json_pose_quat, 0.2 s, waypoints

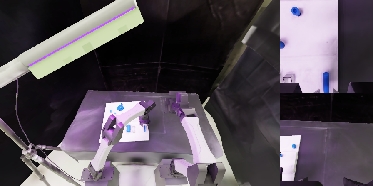R 335 -255 225, 75 -1 -66, -2 -100 -1, 74. L 295 -68 54, 14 -4 -99, 0 -100 4, 26. Camera -102 -9 882, 67 -3 -74, -3 -100 1
{"right": {"position": [0.335, -0.255, 0.225], "rotation": [0.000, 0.911, -0.010, 0.413], "gripper": 0.074}, "left": {"position": [0.295, -0.068, 0.054], "rotation": [0.018, 0.997, 0.000, 0.070], "gripper": 0.026}}

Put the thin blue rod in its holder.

{"left": {"position": [0.293, -0.068, 0.046], "rotation": [0.015, 0.998, 0.000, 0.063], "gripper": 0.025}}
